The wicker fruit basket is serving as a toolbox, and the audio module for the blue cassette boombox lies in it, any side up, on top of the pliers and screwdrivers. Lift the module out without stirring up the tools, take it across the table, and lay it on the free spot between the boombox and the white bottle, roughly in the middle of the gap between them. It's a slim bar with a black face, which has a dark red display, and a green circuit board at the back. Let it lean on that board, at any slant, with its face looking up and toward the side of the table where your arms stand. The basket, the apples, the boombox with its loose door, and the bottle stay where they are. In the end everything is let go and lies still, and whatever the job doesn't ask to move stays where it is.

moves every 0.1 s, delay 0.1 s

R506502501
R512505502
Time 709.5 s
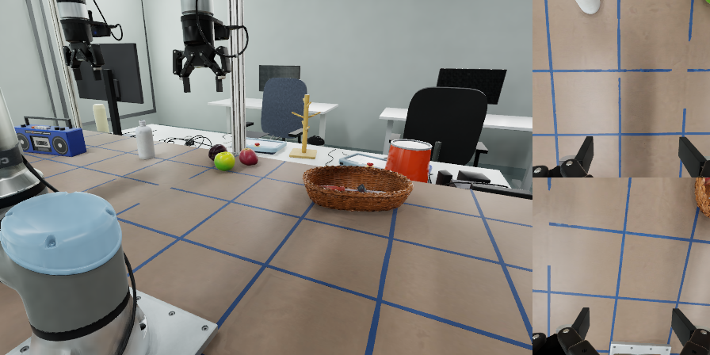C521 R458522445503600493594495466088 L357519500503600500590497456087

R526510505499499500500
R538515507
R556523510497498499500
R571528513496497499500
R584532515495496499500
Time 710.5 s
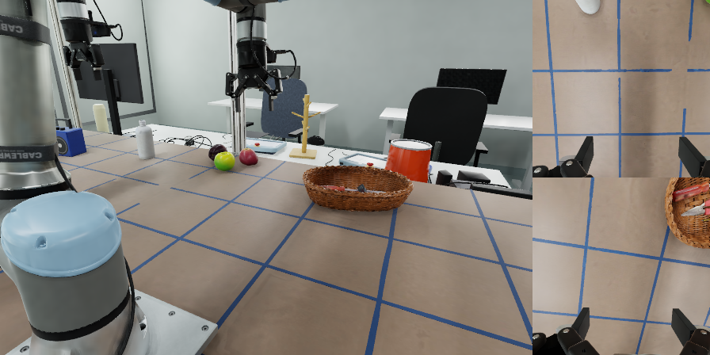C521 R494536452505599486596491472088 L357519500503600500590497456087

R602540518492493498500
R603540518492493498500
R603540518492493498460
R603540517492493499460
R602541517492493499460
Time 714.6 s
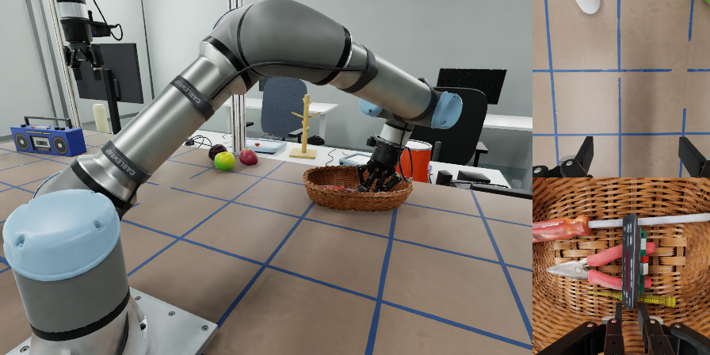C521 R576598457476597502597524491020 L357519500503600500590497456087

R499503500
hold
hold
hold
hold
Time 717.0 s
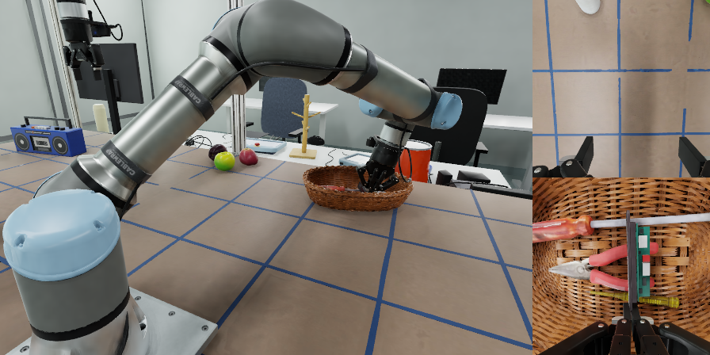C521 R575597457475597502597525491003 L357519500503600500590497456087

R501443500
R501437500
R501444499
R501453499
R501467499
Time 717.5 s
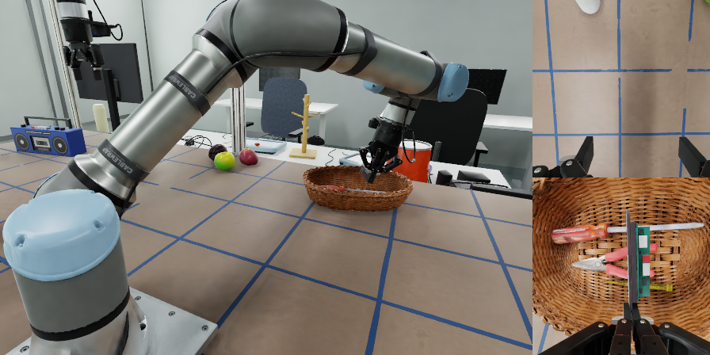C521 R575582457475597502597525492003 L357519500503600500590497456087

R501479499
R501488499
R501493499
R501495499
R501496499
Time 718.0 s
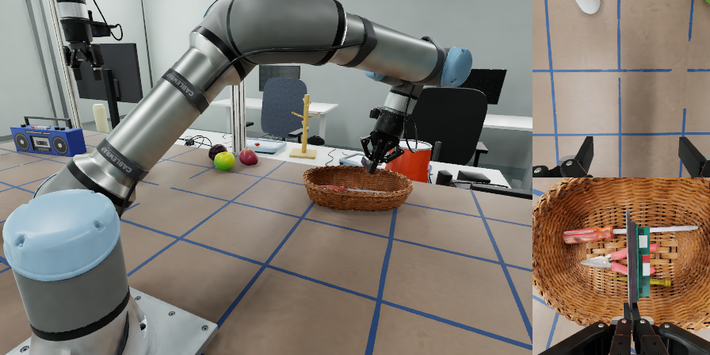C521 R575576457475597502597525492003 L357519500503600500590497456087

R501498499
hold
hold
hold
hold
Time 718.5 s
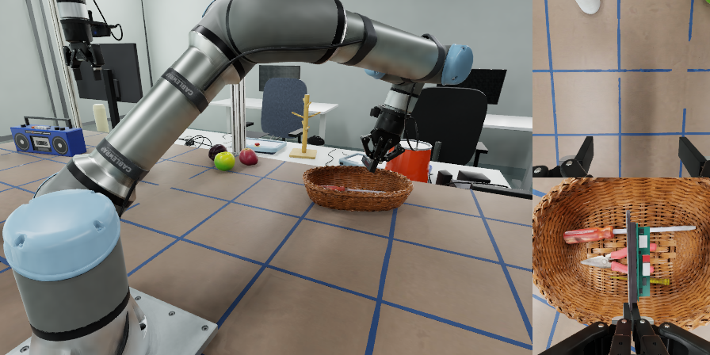C521 R576575457476597502597524492003 L357519500503600500590497456087

hold
R497495500 L503501500501502500500
R494488500 L506502500502504500500
R483476503500499501498 L512504501506509501500
R472466506500498502498 L517507501508513502500
R449465513500496503498 L523509502512520502500
R428466519500494505498 L527510502515525503500
R411471524500492506498 L531512502519532503500
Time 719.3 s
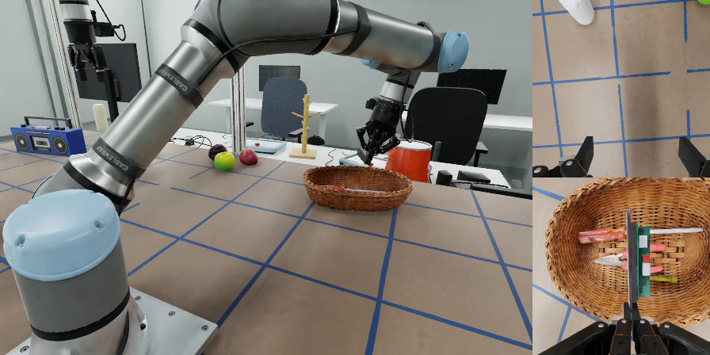C521 R570568458475597502596525493003 L361520501502600507585501447087

R399476528500490508498 L533512503523537504500
R392480530500489509498 L534511502525541504500
R389483530500487510498 L534510502527543504500
R387485530500486510498 L534510502527544505500
R386486530500486511498 L533509502528545505500
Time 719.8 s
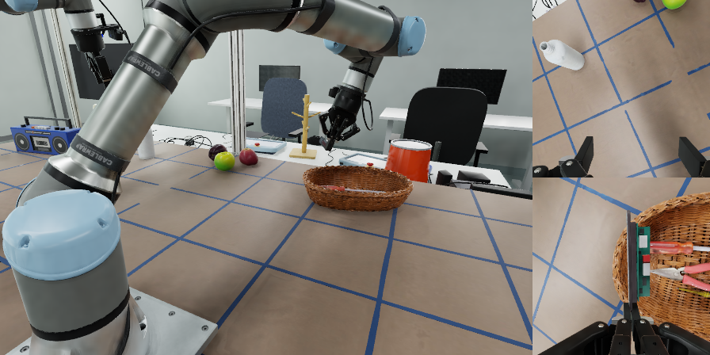C521 R541561466467594499594533503003 L371524502505596528559520422087

R386487530500485511498 L532509501528545505500
R386487531500485512498 L532509501528545505500
R386487531500484512498 L531509501528545505500
R386487530500484512498 L531508501528545505500
R386487530500484512498 L531508501528545505460
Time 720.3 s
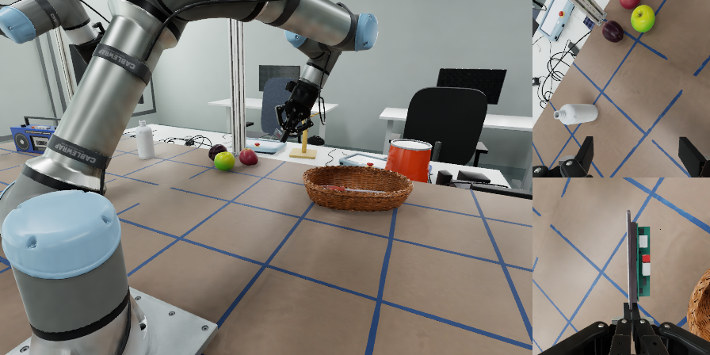C521 R507557475457590493588543517003 L380527503519585549517546413087

R385487530500484512498 L532508500528545505460
R385487530500485512498 L533510501528545505460
R386487530500485512498 L533511501528545505490
R386487531500486511498 L534513503528545504472
R386488530499486511498 L535514504528545504488
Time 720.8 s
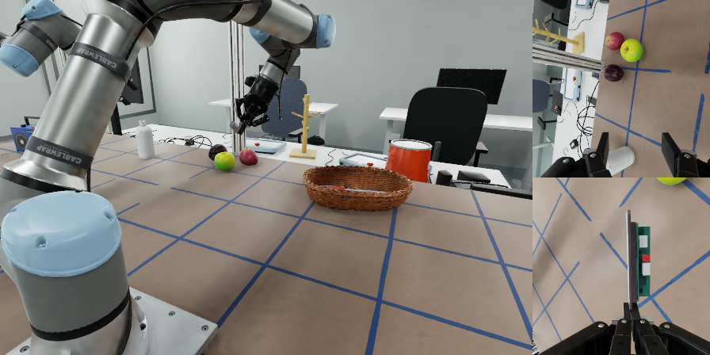C521 R473553484448584485579554531003 L390530504541571557477569431053

R388488530499487510498 L534516507527542504500
R389489530499488509498 L533518509525539504500
R399490527500490508498 L530519512520532503500
R408491525500492506498 L528520514516525503500
R427493519500494505498 L523517513511517502500
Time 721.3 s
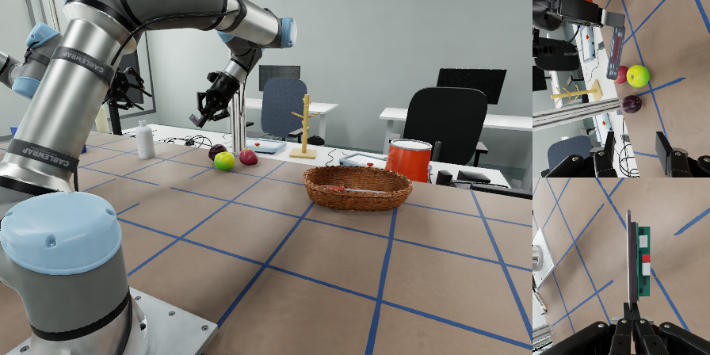C521 R441549493443579478568561540003 L400534506562559552452581467046

R443494515500496503498 L518515511507510501500
R462496510500498502498 L513509508504505500500
R476498506 L508506505502502500500
R487499504 L504503503
R493500502 L502501502
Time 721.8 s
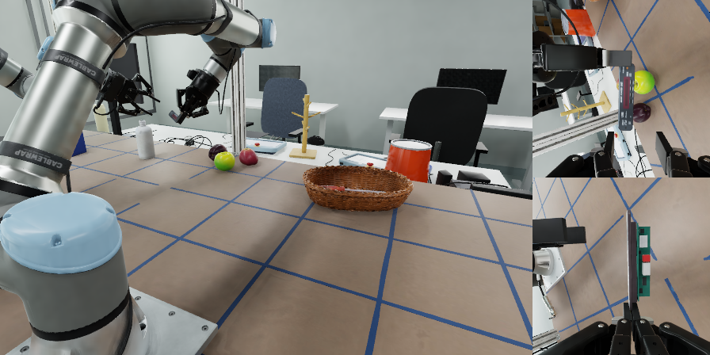C521 R425548497441577476565563543003 L405539509567556549448582478046

R496500502
R497501501
R498501501
hold
hold
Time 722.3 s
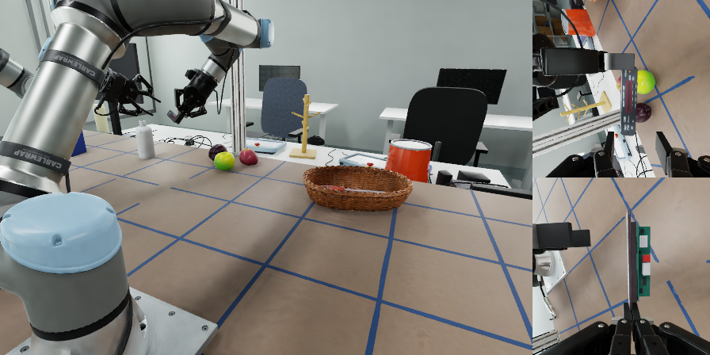C521 R424548497441577476565563543003 L406539509567555549448582479046

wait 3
L505502501499501501500
L509504504
L519511509498501504500
L528516514498502506500
L529519516498502506500
L529520516499501505500
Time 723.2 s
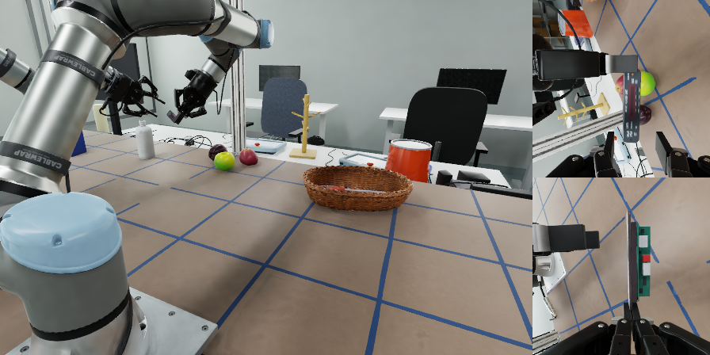C521 R423548498441577476565563543003 L410541511566558548445581478046

L522517513499501503500
L517514510
L511510507
L506506504
L503504503500500500460
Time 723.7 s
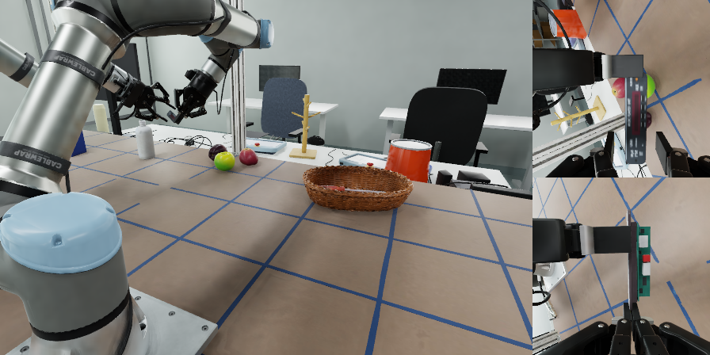C521 R423548497441577476565563543003 L416545515565560547442579478046

L502502502500500500460
L501501501500500500460
hold
L500500500500500500467
L500500500500500500477
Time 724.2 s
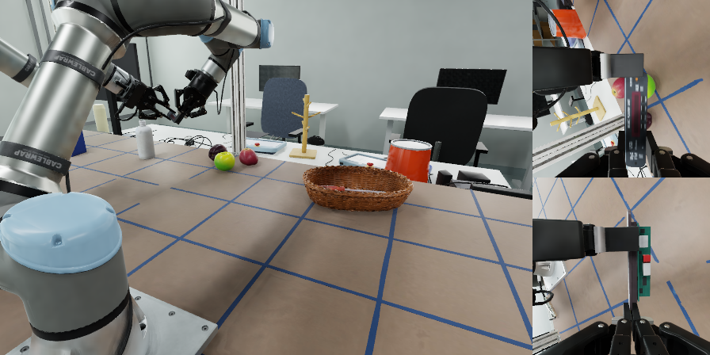C521 R424548497441577476565563543003 L417546516565560547442579478023

L500500500500500500477
L500500500500500500477
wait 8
R500500500500500500540
R500500500500500500540
R500500500500500500540
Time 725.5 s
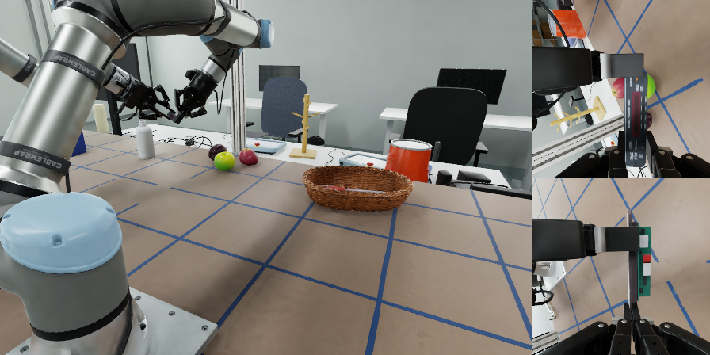C521 R424548497441577476565563543003 L417546516565560547442579478023

R500500500500500500540
R500500500500500500538
R500500500500500500522
R500500500500500500510
R500500500500500500510
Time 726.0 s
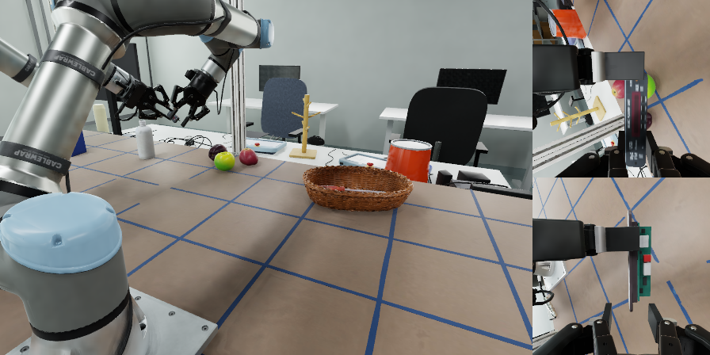C521 R424548497441577476565563543046 L417546516565560547442579478023

hold
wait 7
R502498501
R503495502
R509488504
R514482506
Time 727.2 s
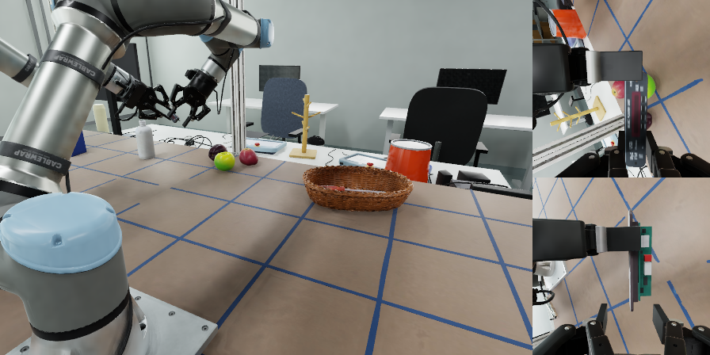C521 R424547497441577475565563543053 L417546516565560547442579478023

R523473509 L495496497
R529465512 L491492494
R532461513 L477487493
R533460513 L464483493499499500490
R529466511 L444487505498497501490
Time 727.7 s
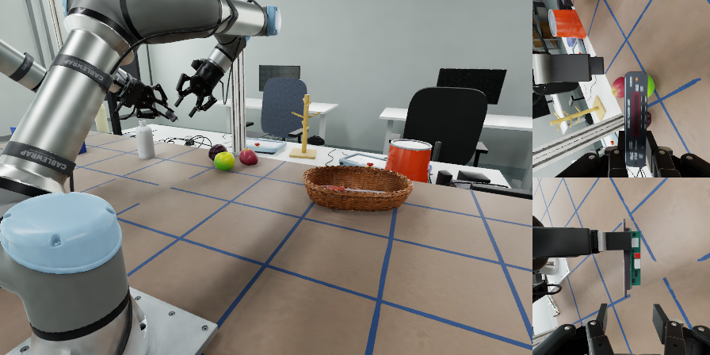C521 R430538500441577476565563543053 L414544515565560547442579478023

R524473509 L428492517496495502490
R516483506 L415499530495492503490
R510490504 L407504539494490503490
R506496502 L403509545492488504490
R504499501 L402511549491487504490
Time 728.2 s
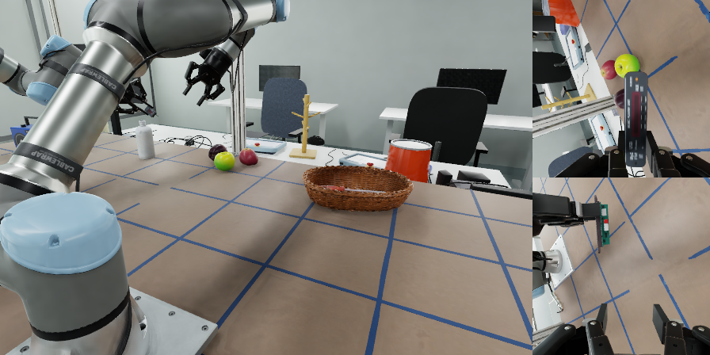C521 R436531503441577476565563543053 L393543521560564548442576472023

R503500501 L402514551490486505490
R502501501 L402516553490485505490
L403519556490485505490
L405521558489484505490
L408524561489484505490
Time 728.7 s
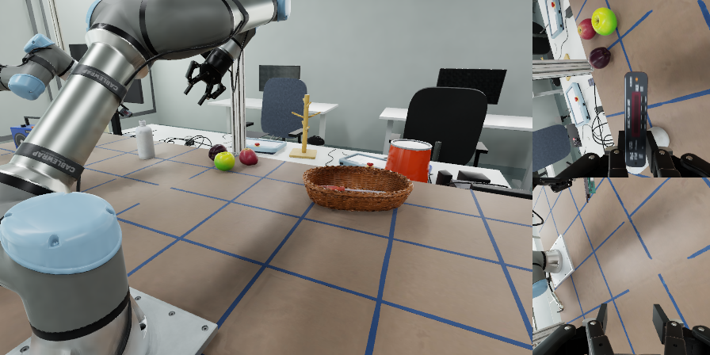C521 R437530503441577476565563543053 L367547535551571549444571457023

L410526564489483506490
L415532567489483506490
L418536570489483506490
L425541574489484506490
L430546577489484505490
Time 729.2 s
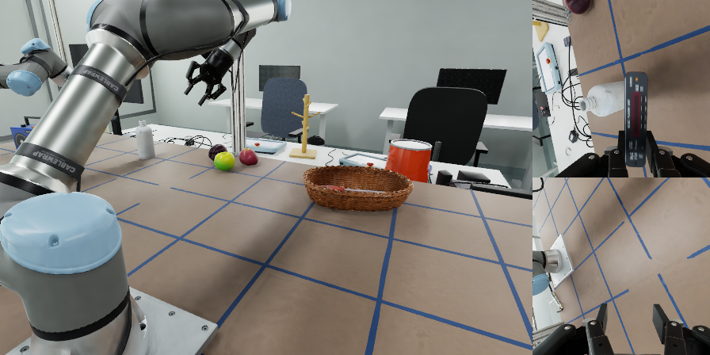C521 R437530503441577475565563543053 L338556556537579548449561439023

L437551579489485505490
L441556580490486505490
L448563576491487504490
L454569571492488504490
L467571555493490503490
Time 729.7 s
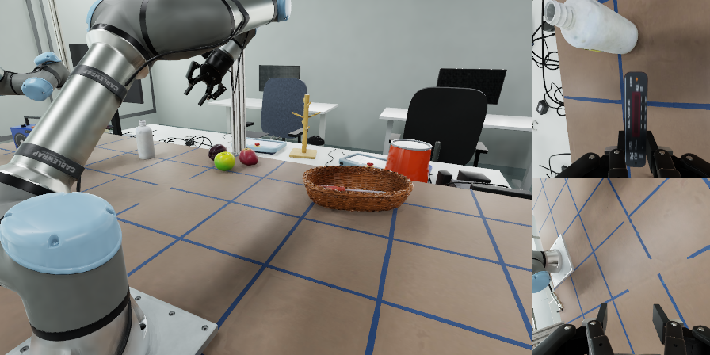C521 R437531503441577475565563543053 L319571579525586544457551426023

L479572541495492503490
L489561527496495502490
L496550517498497501490
L499534509
L500521505
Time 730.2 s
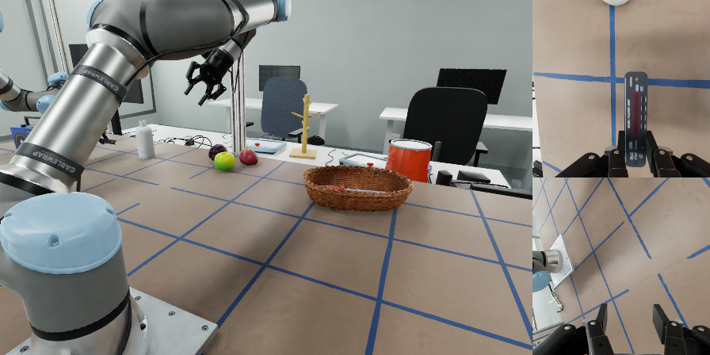C521 R437531503441577475565563543053 L312590591520589541461546420023

L500511502
L500505501
L500502501
hold
hold
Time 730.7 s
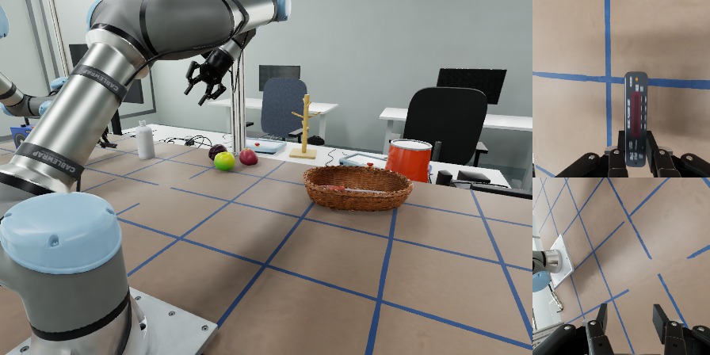C521 R437531503441577476565563543053 L312594592520589541462545420023

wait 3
L501504501
L501508501
L501513502
L502517502
L502517502
L502516502
L501514502
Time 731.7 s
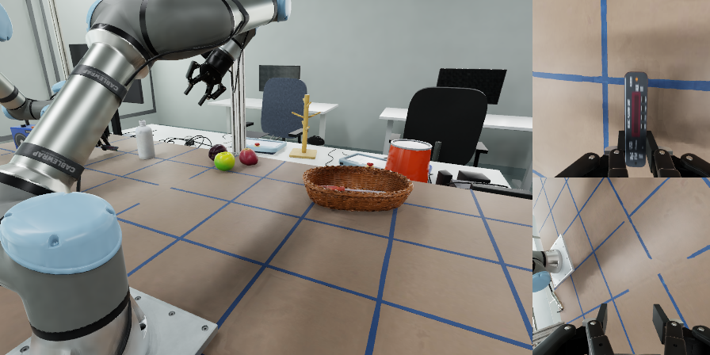C521 R437530503441577476565563543053 L313598593520589541462546420023

L501511501
L501508501
L501505500
L501503500
hold
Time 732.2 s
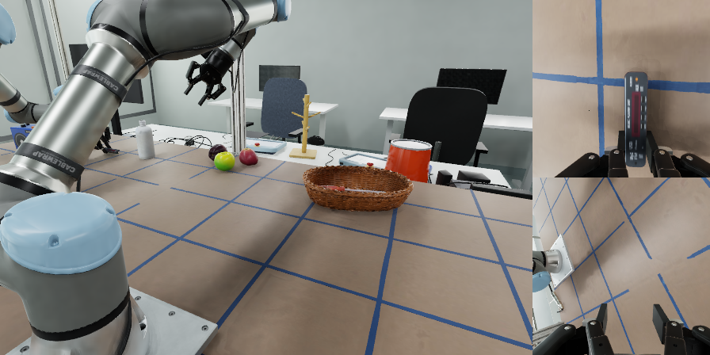C521 R437530503441577476565563543053 L313601593520589541462546420023

hold
hold
hold
L500500500500500500514
L500500500500500500508
L500500500500500500508
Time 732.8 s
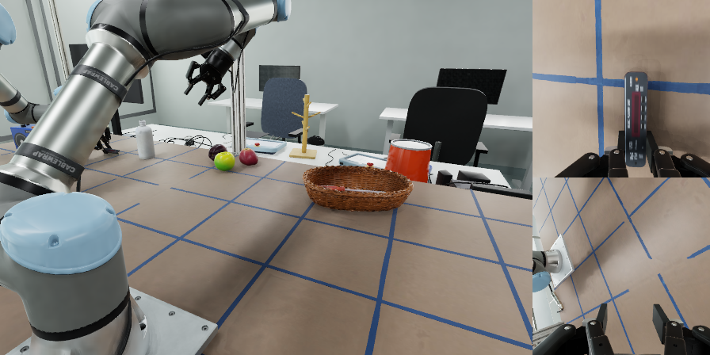C521 R437530503441577476565563543053 L313601593520589541462546420023

L500500500500500500508
L500500500500500500505
hold
hold
hold
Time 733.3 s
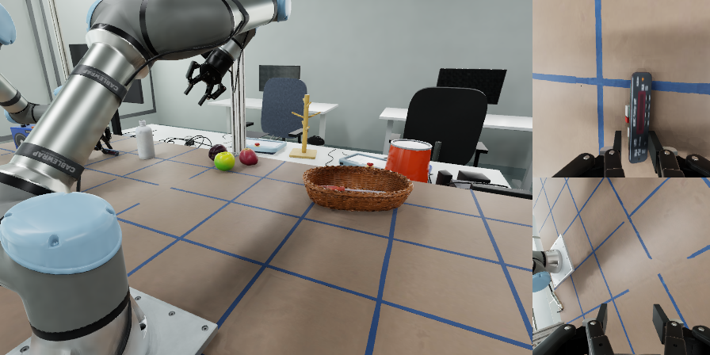C521 R437530503441577476565563543053 L313601593520589541462545420030

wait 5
L499497499
L499495498
L497489495
L496482492
L493470486
L491460482
L489452478500500500540
L488448476500500500540
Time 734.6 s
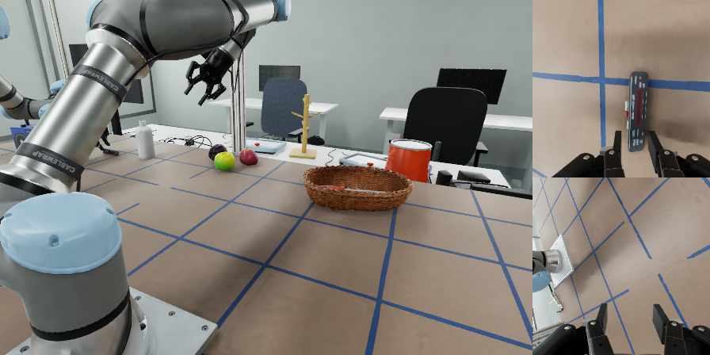C521 R437530503441577476565563543053 L312595590520589541462545420030

L490454479500500500540
L491462482500500500540
L494474488500500500540
L496483492500500500528
L498490495500500500517
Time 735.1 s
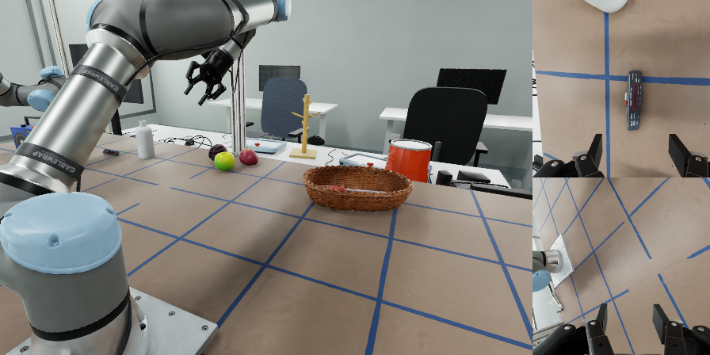C521 R437530503441577476565563543053 L309583585520589541462545420071

L499495497500500500517
L499497498500500500507
L499498499
hold
hold
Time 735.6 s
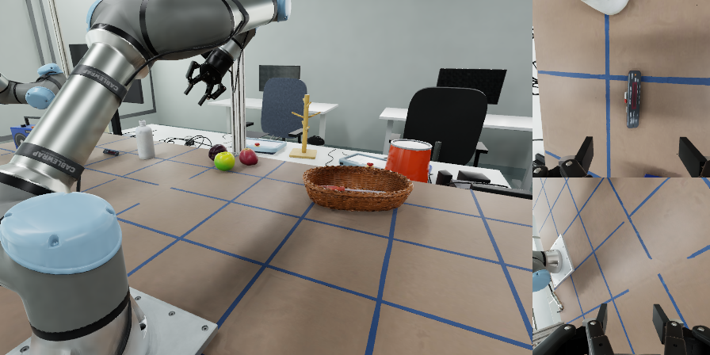C521 R437530503441577476565563543053 L309581584520589541462545419088

hold
hold
hold
hold
hold
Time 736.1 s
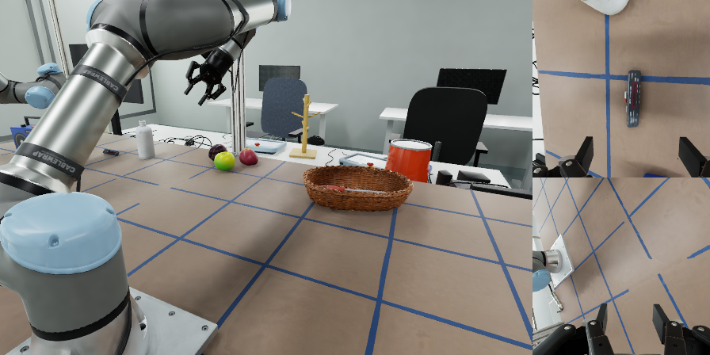C521 R437530503441577476565563543053 L308581584520589541462545419088

hold
hold
hold
hold
hold
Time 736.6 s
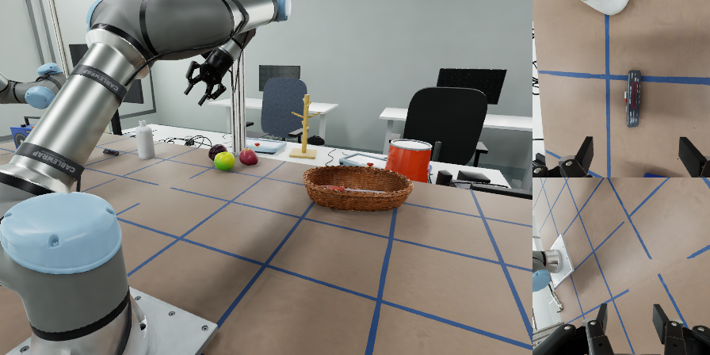C521 R437530503441577476565563543053 L308581584520589541462545419088

hold
hold
hold
hold
hold
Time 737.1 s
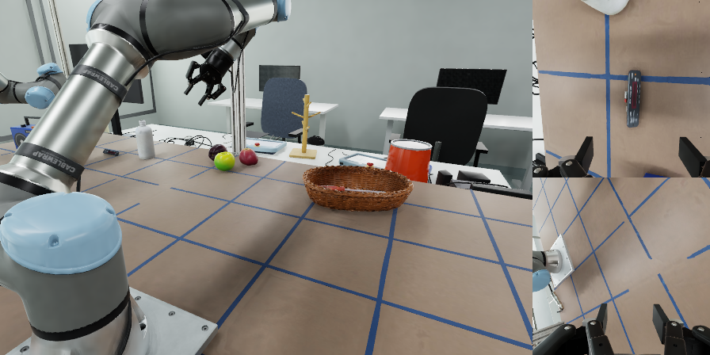C521 R437530503441577476565563543053 L308581584520589541462545420088

done
